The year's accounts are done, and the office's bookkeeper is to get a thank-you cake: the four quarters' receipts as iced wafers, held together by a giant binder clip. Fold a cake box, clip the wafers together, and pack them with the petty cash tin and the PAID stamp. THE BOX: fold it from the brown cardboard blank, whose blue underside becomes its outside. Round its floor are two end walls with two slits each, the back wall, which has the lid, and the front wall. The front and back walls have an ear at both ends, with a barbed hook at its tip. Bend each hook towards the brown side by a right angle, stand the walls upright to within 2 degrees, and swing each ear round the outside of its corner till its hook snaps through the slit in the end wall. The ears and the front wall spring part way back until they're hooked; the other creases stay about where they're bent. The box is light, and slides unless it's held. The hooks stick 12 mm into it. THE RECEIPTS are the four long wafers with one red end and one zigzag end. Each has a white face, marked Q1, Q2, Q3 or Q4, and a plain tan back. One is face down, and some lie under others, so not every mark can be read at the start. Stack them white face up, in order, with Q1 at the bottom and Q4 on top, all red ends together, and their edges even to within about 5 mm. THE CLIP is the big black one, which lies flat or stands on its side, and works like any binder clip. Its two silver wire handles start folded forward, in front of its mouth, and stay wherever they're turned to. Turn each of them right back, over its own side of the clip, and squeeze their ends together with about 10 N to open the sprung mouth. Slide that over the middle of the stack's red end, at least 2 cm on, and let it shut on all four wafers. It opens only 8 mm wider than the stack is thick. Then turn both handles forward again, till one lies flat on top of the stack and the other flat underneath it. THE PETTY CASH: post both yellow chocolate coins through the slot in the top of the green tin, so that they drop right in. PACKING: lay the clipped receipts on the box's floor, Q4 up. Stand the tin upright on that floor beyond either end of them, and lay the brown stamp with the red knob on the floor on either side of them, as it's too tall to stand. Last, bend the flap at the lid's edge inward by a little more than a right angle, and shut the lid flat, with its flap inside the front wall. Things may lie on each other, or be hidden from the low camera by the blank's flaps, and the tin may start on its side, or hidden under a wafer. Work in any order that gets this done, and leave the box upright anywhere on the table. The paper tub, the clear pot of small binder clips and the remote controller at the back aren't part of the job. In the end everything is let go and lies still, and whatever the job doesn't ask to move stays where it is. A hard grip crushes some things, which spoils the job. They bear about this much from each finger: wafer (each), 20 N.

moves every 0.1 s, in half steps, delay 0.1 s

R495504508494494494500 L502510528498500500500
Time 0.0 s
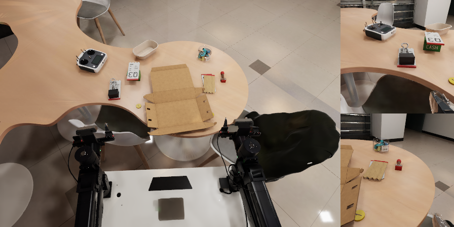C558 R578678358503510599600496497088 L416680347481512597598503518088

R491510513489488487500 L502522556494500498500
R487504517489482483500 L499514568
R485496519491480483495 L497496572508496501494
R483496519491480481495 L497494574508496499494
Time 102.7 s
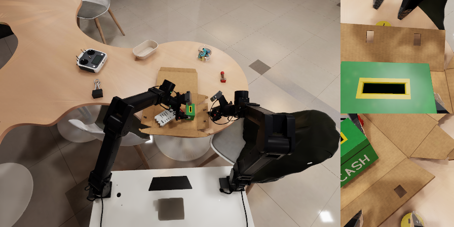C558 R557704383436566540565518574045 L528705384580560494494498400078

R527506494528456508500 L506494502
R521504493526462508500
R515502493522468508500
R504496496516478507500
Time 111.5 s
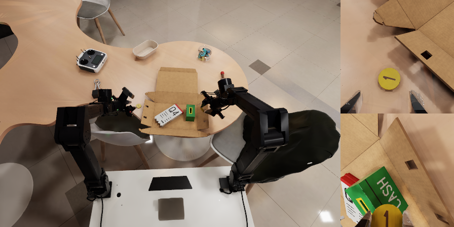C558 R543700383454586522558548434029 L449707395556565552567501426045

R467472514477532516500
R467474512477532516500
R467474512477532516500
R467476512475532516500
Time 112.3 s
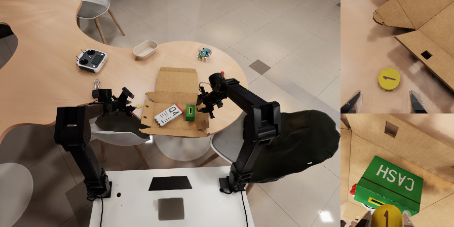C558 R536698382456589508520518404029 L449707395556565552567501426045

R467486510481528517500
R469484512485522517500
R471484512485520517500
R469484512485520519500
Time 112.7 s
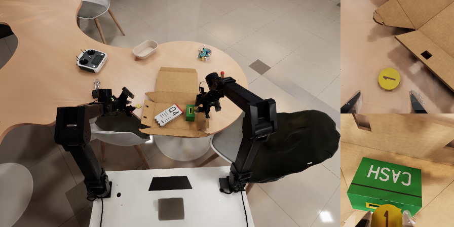C558 R533700382455589503503505400029 L449707395556565552567501426045

R469486510487520517500
R473482510495512516500
R477480512501504514500
R481480513503500514500
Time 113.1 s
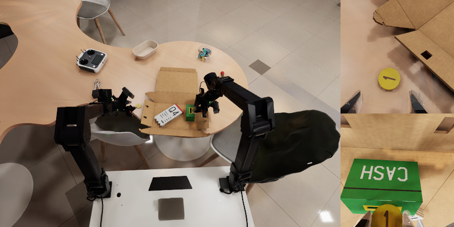C558 R531700382454589501493497400029 L449707395556565552567501426045

R481480513505498514500
R481480513505498512500
R483480513505498512500
R487484511505498510500
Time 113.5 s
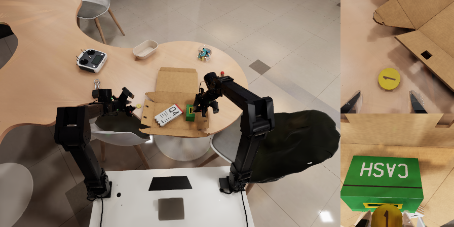C558 R530699383451587501494497400029 L449707395556565552567501426045

R491490507504500506500
R496494504
R498496504
R500496502
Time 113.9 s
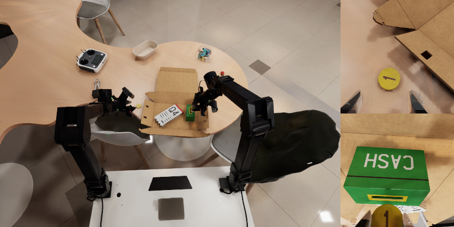C558 R529698383449586502494498400029 L449707395556565552567501426045

hold
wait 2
R498506500 L511510509
R498512502 L523520518500502498500
R500510500 L528524522
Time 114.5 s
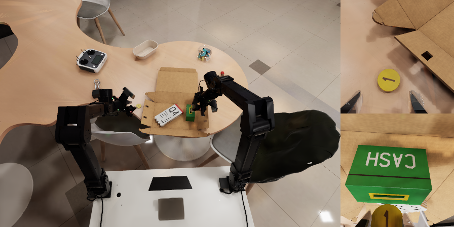C558 R529698384449586503494499400029 L451710396557565551567500426045

R500508498 L523518522
R500508498 L515512519
R500508498 L507514513
R500510498 L503514508
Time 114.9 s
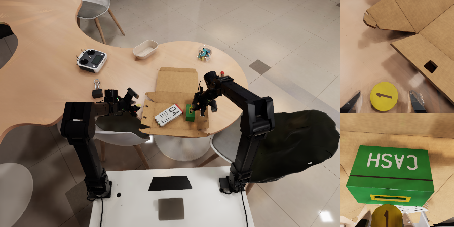C558 R529698384449586503494500400029 L455714399557564551567500425045

R500512498 L504514504
R500510498 L504514504
R500508498 L502516502
R500508498 L500512500
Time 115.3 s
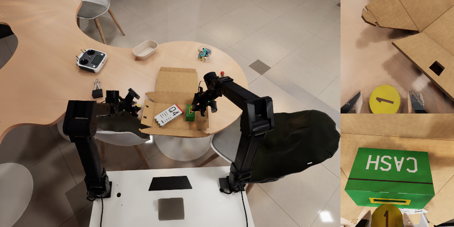C558 R529699384449586503494499400029 L455716400557564551567500425045

R500512498 L500508500
R500514498 L498508496
R500512498 L498508496
R500506500 L498508496
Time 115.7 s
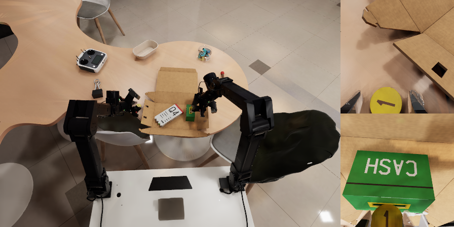C558 R529701384449586503494499400029 L455716400557563552567501425045

R500504500 L498508496496500502494
R500506498 L498508496496500502494
L496506498498498502488
L498506498498498502488
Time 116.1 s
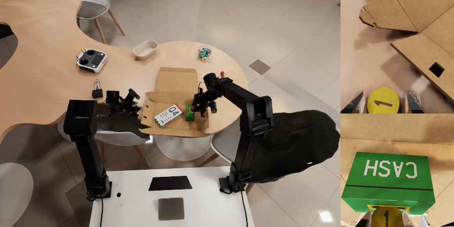C558 R529701384449586502494499400029 L456716400559563551566499425036

L496506500498498502488
L494504500500498502488
L496504500500498502488
L496504500498498502494
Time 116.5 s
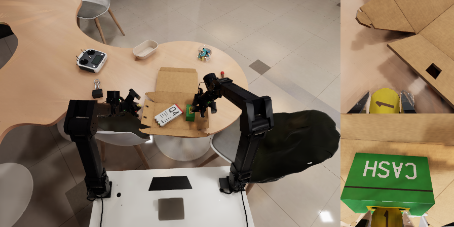C558 R529701384449586502494499400029 L457716400559563551566499425028

L496504500498498502494
L496504500498498502494
L498504500500498502504
L496504500
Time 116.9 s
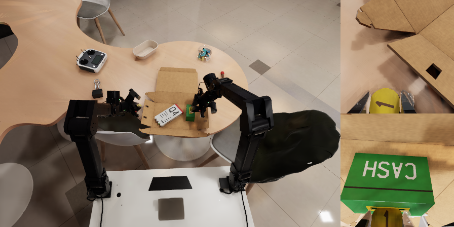C558 R529701384449586502494499400029 L457716400559563551566499425029

L496504500
L496504500
L496504500
L496504500
L496504500
L496504500
L496504500
L496504500
L496504500
L498504498
R500500500500500500514 L498504498
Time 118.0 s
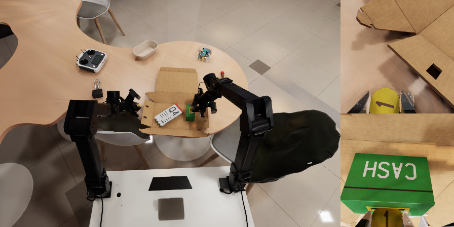C558 R529701384449586502494499400029 L457716400559563551566499425029

R500498500500500500513 L496504500
R500500500500500500509 L496504500
R500500500 L496504500
L496504500
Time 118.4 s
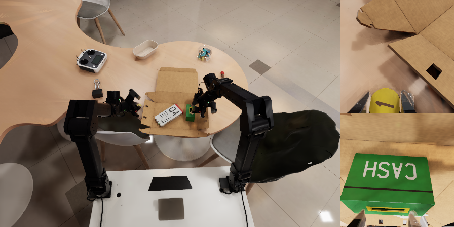C558 R529701384449586502494499400041 L457716400559563551566499425029

L496504500
L496504500
L496504500
L496488498
L496470498498498504500
R502470500 L500456498492496499500
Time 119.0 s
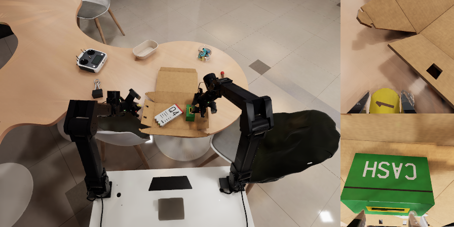C558 R529701384449586502494499400041 L455716399555566551568500427029

R502440498 L510442501493496491500
R506446498509490491500 L528432502489490483500
R510470497518480479500 L538432501483482481500
R512492497522474472500 L550440498477478478500
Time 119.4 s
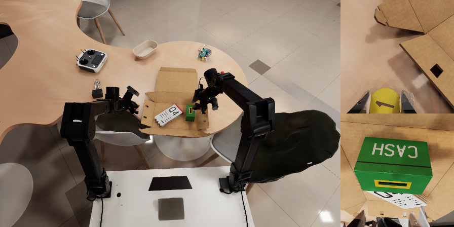C558 R529694384453588503498503400041 L455710399549572549576492435029

R512492499524472472500 L554448496475476478500
R514486503524472472500 L556456496475474478500
R514486503524472472500 L558460496475474478500
R514488501524472472500 L558462496476472476500
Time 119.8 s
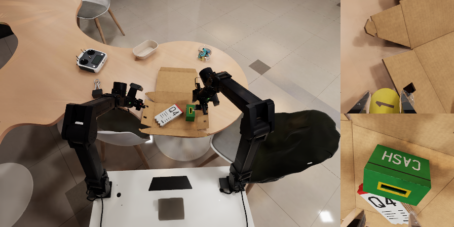C558 R531694384469595509517515403041 L462706397545578545586477454029

R516488501526474472500 L558464496476472476500
R516490503526474470500 L560466496476474476500
R516490505526474470500 L560470496476474476500
R514488507526472472500 L561472494473472478500
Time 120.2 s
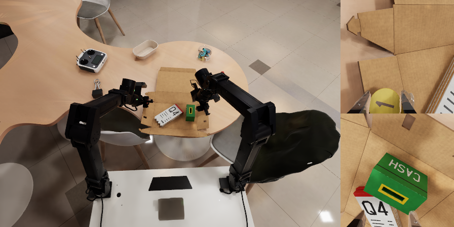C558 R533692384483597518537524410041 L470704396542582540591465476029

R516488507526472472500 L561472494473472478500
R516488507526472470500 L563470492474474476500
R514486507526474470500 L563472492474474476500
R513486509526474470500 L563472492472472476500
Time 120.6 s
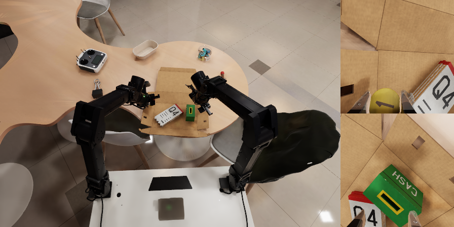C558 R535691384495595530556527422041 L478703394540585533590457501029

R513486511526474470500 L563472492472472476500
R515486509526472470500 L561472490472472476500
R513484509528472470500 L563472490472472476500
R513482511528474470500 L563470490472472476500
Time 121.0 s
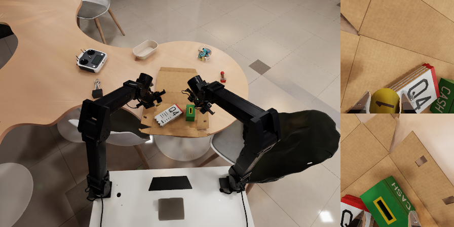C558 R537690384505590543574526437041 L486701393540588526585454527029

R513482511528474472500 L563470488470472476500
R513482511528474472495 L565470487470472476500
R513482511528474470495 L565472487470472476500
R511480513528474470494 L565472487470474474500
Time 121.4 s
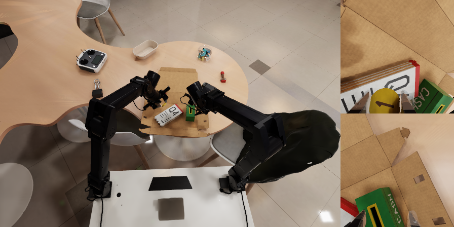C558 R539689385511581557587520455037 L495700391541589519574456551029

R511480513528474470500 L565470487470472474500
R511480511528474470500 L565468487468472474500
R509480511528474470500 L567468485468472476500
R509478511528474470495 L565472485468472476500
